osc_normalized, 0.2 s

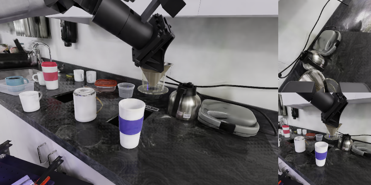R 364 -358 291, 75 -51 -42, -65 -51 -56, 7. Camera 20 -492 348, 83 45 -34, 50 -86 8

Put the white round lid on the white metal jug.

[-0.062, 0.100, -0.030, 0.040, 0.033, 0.010, 1.00]
